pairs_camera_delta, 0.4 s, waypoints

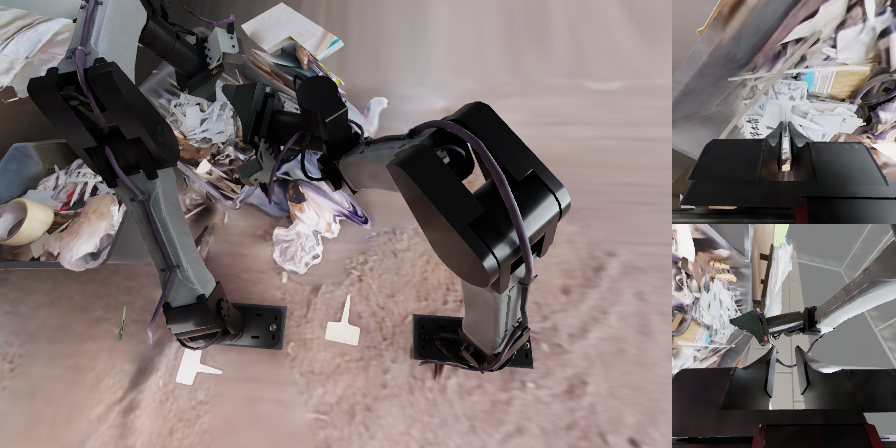R -178 -216 485, -97 -21 10, -8 -12 -99, 30. L -287 -300 651, 37 11 92, 25 94 -22, 7. Camera 573, -5 -29 -95

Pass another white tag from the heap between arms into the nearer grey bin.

R: position x=+0 y=+0 z=+0 rotation rx=-0.2 ry=+0.1 rz=+0.0 grip=+1 | L: position x=-1 y=-4 z=-10 rotation rx=+1.5 ry=-0.4 rz=+0.0 grip=-7
